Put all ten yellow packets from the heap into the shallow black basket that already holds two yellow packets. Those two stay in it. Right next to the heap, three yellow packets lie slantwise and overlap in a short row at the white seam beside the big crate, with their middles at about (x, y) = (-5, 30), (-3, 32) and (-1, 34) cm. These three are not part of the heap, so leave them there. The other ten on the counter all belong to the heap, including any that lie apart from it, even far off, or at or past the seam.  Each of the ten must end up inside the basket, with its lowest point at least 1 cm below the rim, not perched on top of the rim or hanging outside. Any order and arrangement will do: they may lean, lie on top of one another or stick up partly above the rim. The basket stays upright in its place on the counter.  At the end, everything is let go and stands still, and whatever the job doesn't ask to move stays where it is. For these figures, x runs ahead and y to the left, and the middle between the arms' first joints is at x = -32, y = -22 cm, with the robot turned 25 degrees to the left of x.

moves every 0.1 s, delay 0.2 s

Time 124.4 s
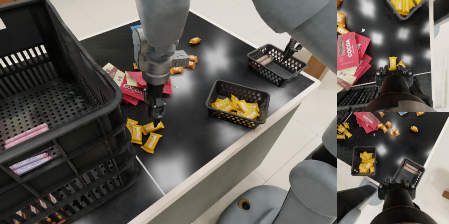C549 R606622424481598507539501592043e696500428 L489647368490599495545500411045e502497321

L498511502
L499505503500500501471
L500502502500500501471
L501499503501500500480
L501498503501500500483
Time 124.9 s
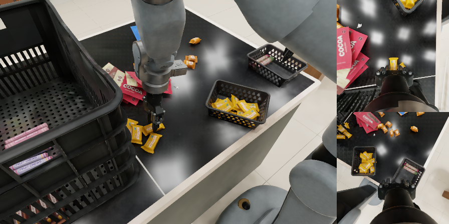C549 R606622424481598507539501592043e696500428 L488652368490599495546500411035e500501322

L503485503500500500483
L505472504500500500483
L506457505
L508449504
L505468503
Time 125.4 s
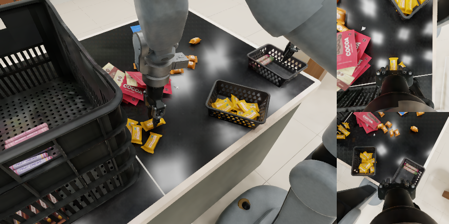C549 R606622424481598507539501592043e696500428 L489645368490599495546500411035e502497321

L502491501
L502501498
hold
hold
hold
